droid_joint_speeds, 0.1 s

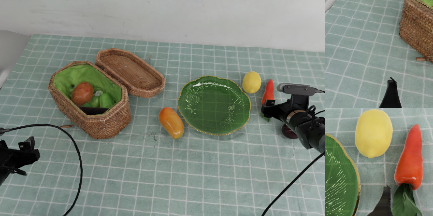R joints -4 105 -56 -30 -9 29, 482 -315 88, 80 2 -61, 0 -100 -3, 71. L joints 39 39 -27 -39 36 47, 223 376 192, 79 20 -57, 25 -97 0, 60. Camera -14 3 739, 56 6 -82, 10 -99 0

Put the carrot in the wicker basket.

[0.01, 0.43, -0.23, 0.35, -0.19, -0.35, 0.29, 0.00, 0.00, 0.00, 0.00, 0.00, 0.00, 0.38]
